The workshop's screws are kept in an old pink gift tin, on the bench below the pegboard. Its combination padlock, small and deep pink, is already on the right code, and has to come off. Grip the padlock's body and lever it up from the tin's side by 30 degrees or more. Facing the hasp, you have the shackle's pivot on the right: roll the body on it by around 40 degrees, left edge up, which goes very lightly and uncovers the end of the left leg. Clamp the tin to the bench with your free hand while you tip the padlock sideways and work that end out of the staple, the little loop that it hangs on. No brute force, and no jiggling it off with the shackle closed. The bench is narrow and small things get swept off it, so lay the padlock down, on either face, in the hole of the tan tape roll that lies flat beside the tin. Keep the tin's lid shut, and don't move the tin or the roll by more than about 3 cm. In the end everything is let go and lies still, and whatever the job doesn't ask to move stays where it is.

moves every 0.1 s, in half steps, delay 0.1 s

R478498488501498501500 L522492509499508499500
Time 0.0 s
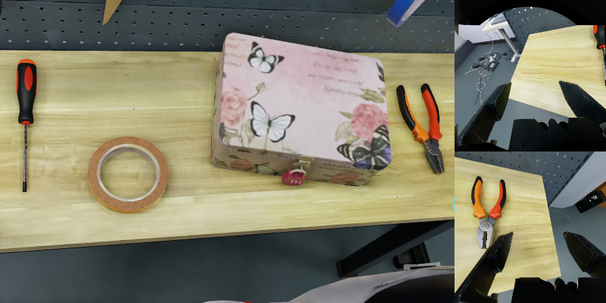C563 R642664336515562577596474503082e612609269 L442659298448551568585533540082e495615234

R456496477503498506500 L543486518498516496500
R432488474509496508495 L565478529498526493488
R424478480512496511495 L575476533497528492488
R424478477512496511500 L578474536497530492493
R424478474510496509495 L578472536497530492491
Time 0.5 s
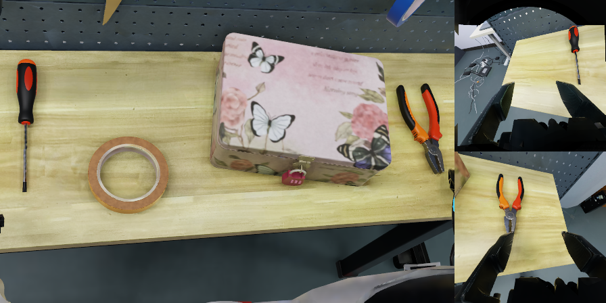C563 R630664328509561578597478506078e610613255 L454655303461554575592531525071e495614232

R422482473510498509500 L578472536497530492492
R424484471510498509500 L578474533497530492495
R422486473510496509500 L579478531497530492491
R422488473509496508500 L579482531495530490491
R421492471509496508500 L579484531494530492495
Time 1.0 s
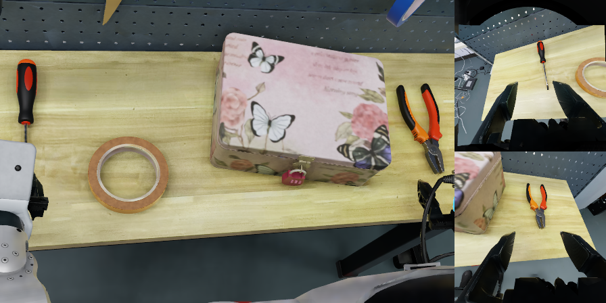C563 R613662321503557582599484507074e605614243 L470650309481558579596526503055e493613231

R419494473509496508493 L579484531495530490492
R418496474509494508493 L581486530497530492492
R417494476509494508495 L581488530497530492495
R417498476508494510495 L581490530497530492491
R414500479508494510500 L581494530495530490491
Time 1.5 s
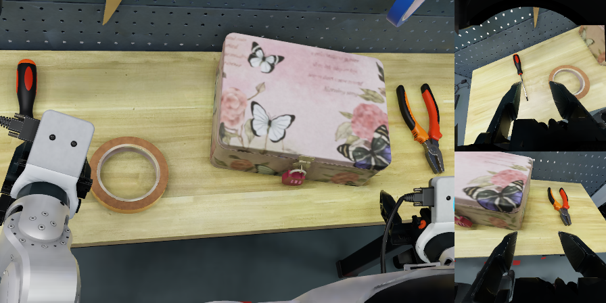C563 R594661315496552585599491510065e598615236 L488647317504561579596521480042e490613236

R414502479508494510500 L579496529495530490495
R441500485506496505500e481498488 L553498519495520493491e494504527
R441504482506496505500 L555500517495520493492
R460504488e494498495 L536498511497512497495e497502519
R473504489e503498497 L525498509499508499500e498502511
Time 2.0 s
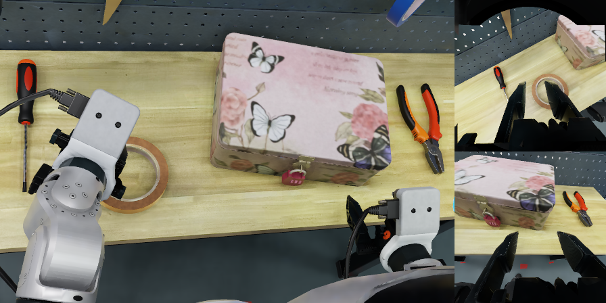C563 R583661313492548588599494512064e594615234 L498646321517562576593516466032e489614241

R455504487502498507500 L534500510498512496500
R463504488500500508500e497500497 L532496513501512496500e500502518
R470502489500500506500e501500499 L523498510500508497500e499502513
R461502486500498506500 L532500513497512497500
R464502489502500507494e494500500 L529496513498512496492e500502521
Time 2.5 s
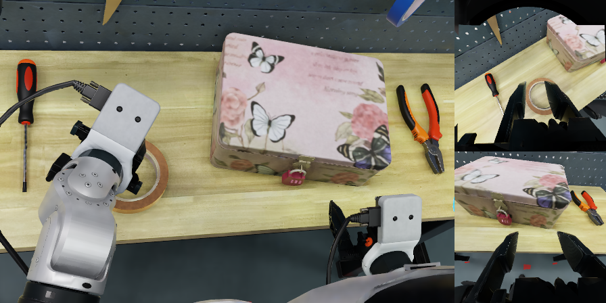C563 R579662311491547588599494514064e594615234 L503646323523563575591515460031e489614245

R451504488503498508494 L549500517497518494492
R466502490503498506500e497502503 L535502512497512494495e501502523
R458504487502498507500 L552502520497520494500
R466500490500498506500e497502503 L536504511496514496500e501502525
R464502489500500506500 L545502516497518494500
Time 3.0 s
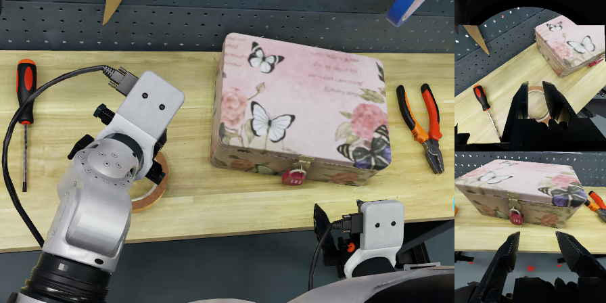C563 R572663310489545589599497514058e594615235 L512646326534563570585511449024e489615251

R470500492e497502503 L529502510497510497492e504502520
R471502490500500506500 L548500519497518494492
R468500490502498507500 L566500525497524492495
R478502491e496502502 L552502520497518494500e510502539
R475500491 L550504516497518494500
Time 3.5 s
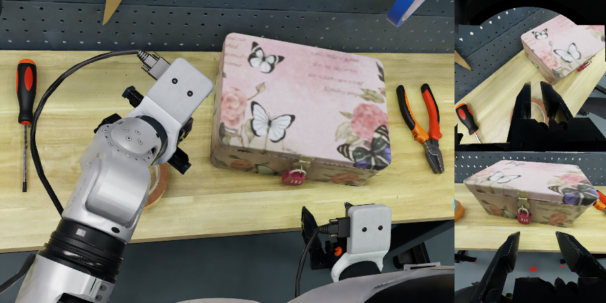C563 R568663309487543589599498516058e593616236 L522647330545563563578506438016e491615259

R478498494 L559500521497522494493
R487500494 L572498530498528493493
R488500495 L568502526497526494500
R488500495 L549504517498520496500
R488500495 L540500515498516496500
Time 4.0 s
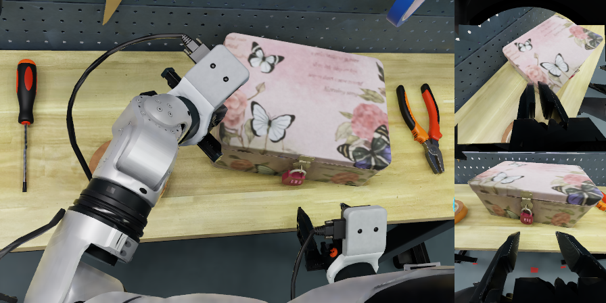C563 R567663309487543589599498516058e593616236 L534648334556563553568502426008e494614267

R488498495 L536496514498514496500
R493498496 L536494517501512496500
R494500497 L530494514501510496500
L526494513503510497500
L519492512501508499500
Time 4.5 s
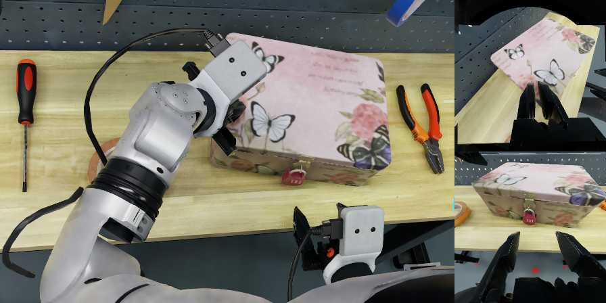C563 R566663309486543589599499516058e593616236 L539648336561562548562499422008e496614272

L520492510501508499493
L522490512503508497493
L523488513503508497500
L520488513503506497500
L516490509
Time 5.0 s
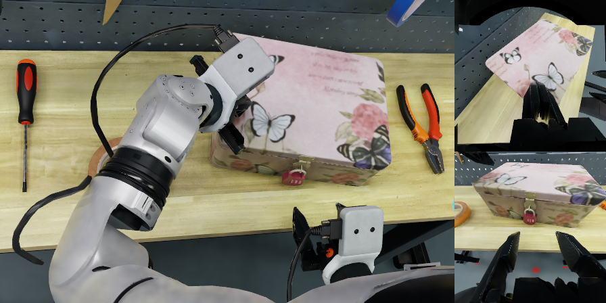C563 R566663308486543589599499516058e593616236 L542648337564562546559498420000e497613274

L512490508
L509488508
L509488508
L509486508
L509486508
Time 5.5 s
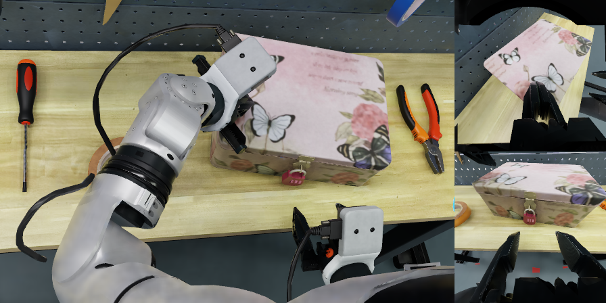C563 R566663308486543589599499516058e593616236 L542648337564562545559498419000e498613274

L506490505
L503494503
L504496501
hold
hold
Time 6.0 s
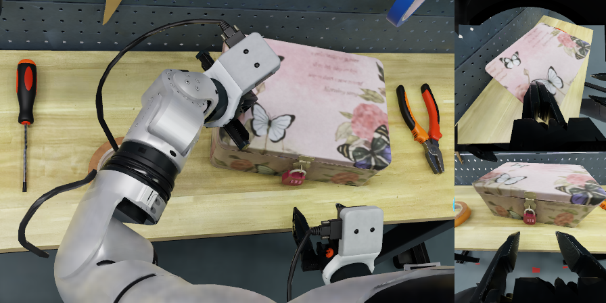C563 R566663308486543589599499516058e593616236 L543647338565561545558499419000e498613275

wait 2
Re507500504 Le500500500
Re513500506 Le500500500
R493502507500504500500 L494514503
R495502509e499506513 L494514503e501500501
R492506512500510500500 L489524509
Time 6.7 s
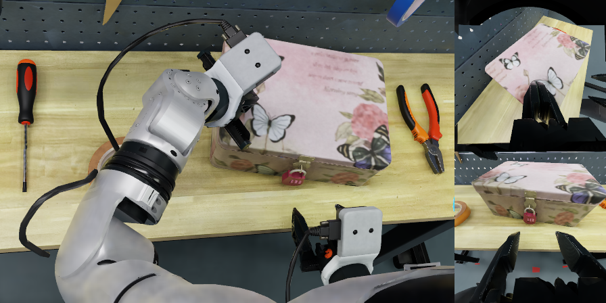C563 R565663309488543589599500513058e593616237 L543648338565561546558499419000e499613275

R493504507500506500493e498506514 L493518505e503500503
R499504504500504500493e505504515 L494512503e501500501
Re515502513 L497504500e500500500
Re515502513 L497504500e500500500
R491506513500510500500 L497512500
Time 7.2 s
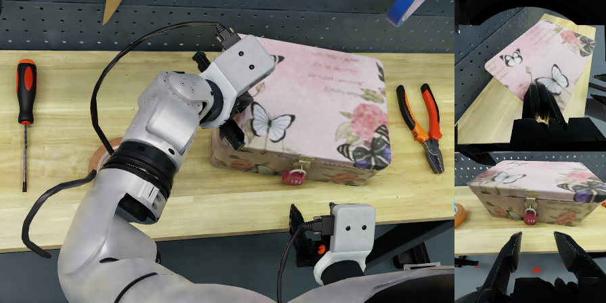C563 R565664310491543590599499510052e593617240 L542650339565561546558499419000e499613276

R488506513500510500500e488508522 L497512500e503502500
R493506507499506499500e497506519 L499508499e501502499
R503502500e515502513 L499504499e500500500
Re516500515 L499504499e500500500
R491504513503510500500 L499514499
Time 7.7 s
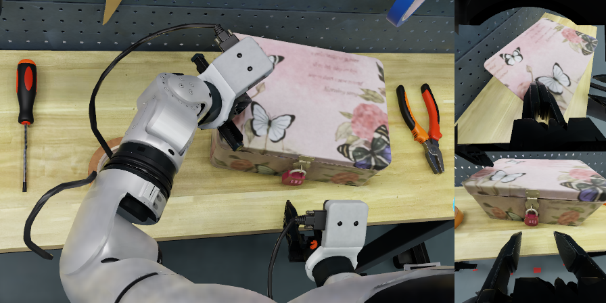C563 R564665311494544590600499507052e593618244 L542651339565561546558499419000e499613276

R491504513503510500500e487508523 L499512499e503502500
R496506507500506500500e494506519 L499510499e503502500
R506504500e513500515 L499504499e500500500
R498510514499508499500 L498508496
R494506516501508499500e490506526 L498508496e500502497
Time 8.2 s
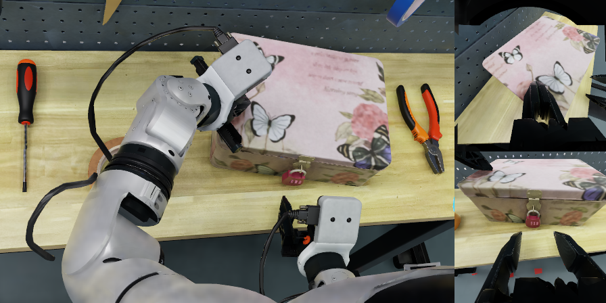C563 R562666313498543590600500502052e592619247 L542652339565561546558499419000e500613276

R499506510e497504521 L497506497e500502497
R507504501e511500515 L497506497e500502497
R503502500e512500514 L497506497e500502497
R498506511499504499500 L496508496
R499506513e494502522 L496508496e500502497
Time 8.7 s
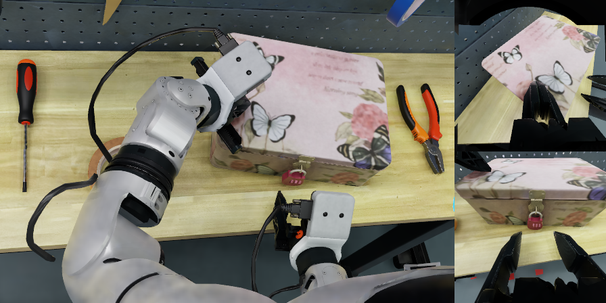C563 R561667315501543590600500499052e591620252 L542653339565561546558500418000e500613276

R500506508e497502519 L497508497e500502497
R503502503e506500517 L497508497e500500497
R499506510501504499500 L497510494
R499504510 L497510494
R502508515501504499494 L495514490
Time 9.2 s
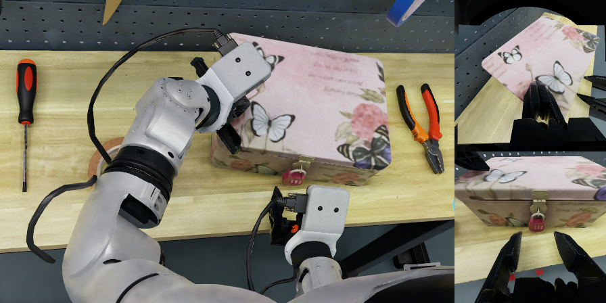C563 R560668316503543590600500497052e590620255 L542653339565560546558500418000e500613275

R505504512501502499494e497500516 L495516490e498504493
R506506517 L495518488
R504504517 L492522485
R504506517 L491524483
R502504513e495500514 L492524485494500503500e498504493
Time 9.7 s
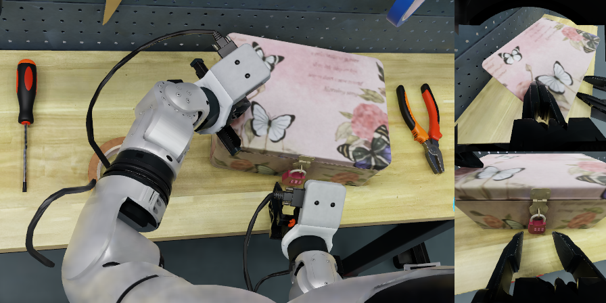C563 R560669318504543590600499496047e588620257 L542653339566558548558501418000e500614275

R504504514 L492524485492500503500
R505504518 L492522485492500503500
R505504515 L492522485490498505500
R505502512 L491522483490498505500
R505500510 L492522485490498505500
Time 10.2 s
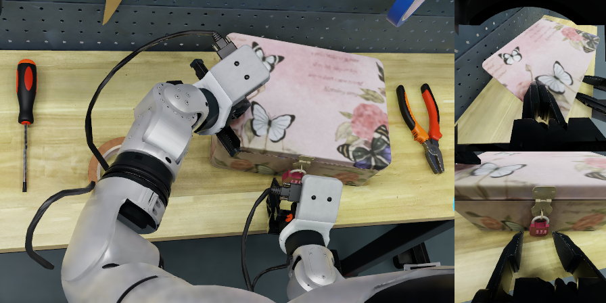C563 R560670320504544590600499496047e586620259 L542653339566558548558502418000e500614274

R505498510501502499493 L491520486492500503500
R505496510501502499493 L491520489492500503500
R505496510 L491518489493498502500
R503496508 L492514490494498503500
R503498506 L491514492494498503500
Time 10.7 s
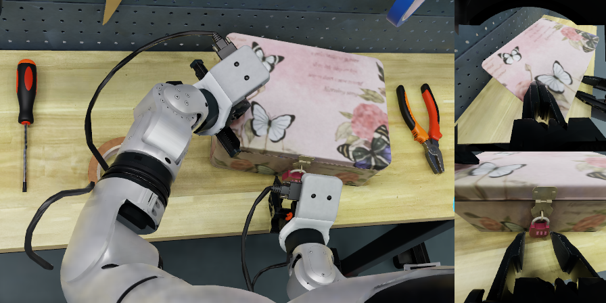C563 R560670321504543590600499496041e586620260 L542653339566558548557502418000e500614274

R503500503 L492516490493498502500
R503500503500500500493 L491516492493498502500
R501500501500500500493 L491516492494498503500
L492516490494498503500
L492514490494498503500
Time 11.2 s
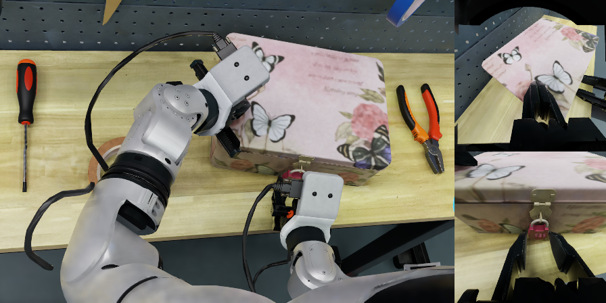C563 R561670321505543590600499495034e586620260 L542653339566558548558502418000e500614274

L491516492494498503500
L491516492493498502500
R500500500500500500466 L491516492493498502500
R500500500500500500466 L491514492494498503500
R500500500500500500471 L492514490494498503500
R500500500500500500471 L492514490494498503500
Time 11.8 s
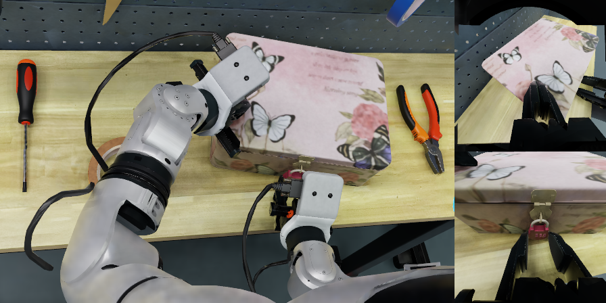C563 R561670321505543590600499495030e586620260 L542653339566558548558502418000e500614274

R500500500500500500471 L491516492492498503500
L491516492492498503500
L491516492492498503500
L493514493494498503500
L493514493494498503500
L491514492494498503500
L491514492494498503500
L491514492494498503500
L491516492494498503500
L491516492494498503500
L491516492494498503500
L491516492494498503500
L491516492494498503500
L491514492494498503500
R500500497494500500490 L492518490494498503500
R500500497486500501490 L489520488494498503500
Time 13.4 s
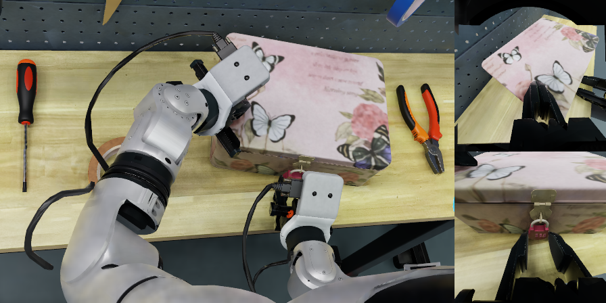C563 R561670321504544590600499496030e588620260 L542653339566558548557502418000e499614274

R500498492473500503490 L489524485494498503500
R498500487465500503490 L488524484494498503500
R494498483461500505490 L489524485492498503500
R494498483459500503490 L489524485492498503500
R496496486459502503490 L489524485490498505500
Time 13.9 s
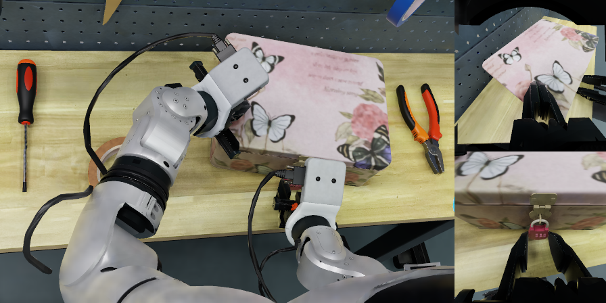C563 R561670319504564577600499496030e593619261 L542653339567557549557503418000e499614274

R498496490459500503490 L489524485490498505500
R498494490459500503490 L489524485490498505500
R499494489459500503490 L489524485490498505500
R501494490463500505490 L489524485490498505500
R499494489468496509490 L489526485490498505500
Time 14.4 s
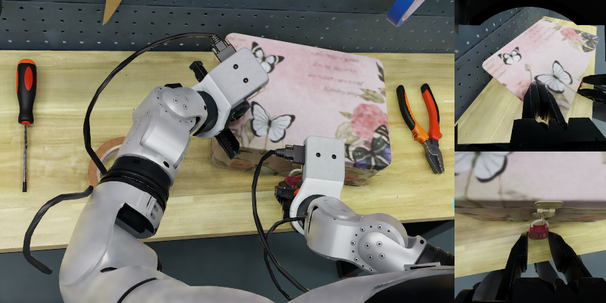C563 R560669316501584554600500497030e597618266 L542653339567557549557503418000e499614274

R501494493478490515490 L488526486490498505500
R500494494487484520490 L489524485490498505500
R496492496496480526490 L489524485490498505500
R493492496500476530490 L489524485490498505500
R494492495502476531490 L488524486490498505500
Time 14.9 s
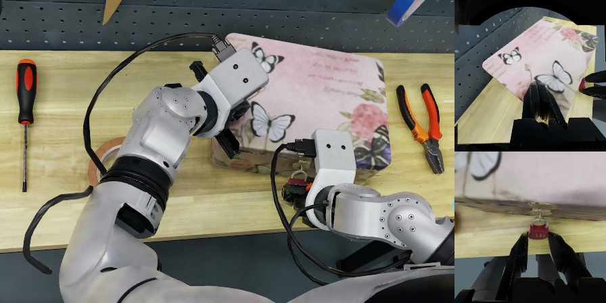C563 R560668315482587546598514511030e602616267 L542653339567556549557503418000e499614274

R494492495502476531490 L489526485490498505500
R493492496503486532490 L489524485490498505500
R491494498503494532490 L489524485490498505500
R492494500502508531490 L489524485490498505500
R494494500500516530490 L489524485490498505500
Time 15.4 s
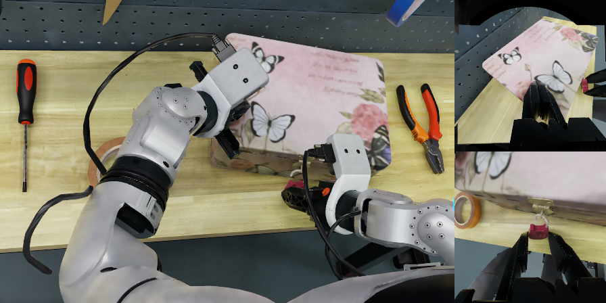C563 R559667314462580546592533518030e607614265 L542653339567557549557503418000e499614274

R496494502500524530490 L489524485490498505500
R496494502500528530490 L488524486490498505500
R496494504499530531490 L488526486490498505500
R497494503497530530490 L489524485490498505500
R499496504497530530490 L489524485490498505500
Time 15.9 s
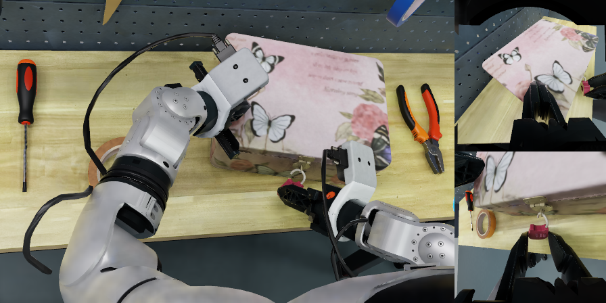C563 R556666314455571554585553502030e606615259 L542653339567556549557503418000e499614274

R499496504497528530490 L489524485490498505500
R502496504497528530490 L488524486490498505500
R502494504496528529490 L488526486490496505500
R502494504496530529490 L489524485490498505500
R502494504496530529490e477508471 L489524485490498505500
